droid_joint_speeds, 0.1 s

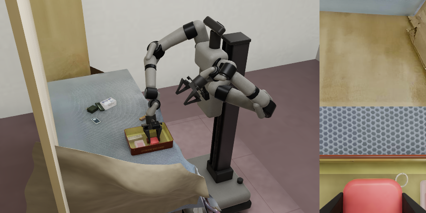R joints -65 8 -88 -82 51 34 -16, 385 157 49, 3 49 -87, 100 -5 0, 43. L joints 52 71 126 -141 5 -66 -67, 279 261 358, 79 0 -62, -3 100 -4, 89. Camera 829 1504 1233, -28 -78 -56, -94 33 0

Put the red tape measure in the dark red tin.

[0.13, -0.06, -0.04, 0.15, -0.10, -0.08, -0.01, 1.00, 0.00, 0.00, 0.00, 0.00, 0.00, 0.00, 0.00, 0.01]
